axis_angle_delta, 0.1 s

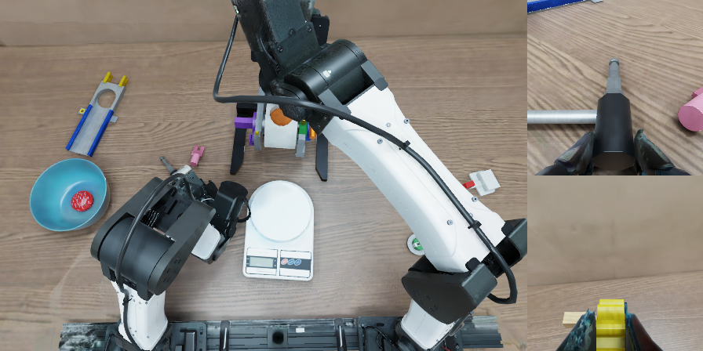R 475 -21 386, 90 -10 -42, -11 -99 -1, 16. L 341 223 16, 72 58 -37, 63 -78 0, 22. Camera 65 26 792, 35 0 -94, -3 -100 -1

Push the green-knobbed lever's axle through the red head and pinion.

right position: 0.0 0.0 0.0; rotation: -0.49 -0.29 -0.82 0.1; gripper: 0.0
left position: 0.0 0.0 0.3; rotation: -0.54 -0.84 -0.05 0.2; gripper: 0.0
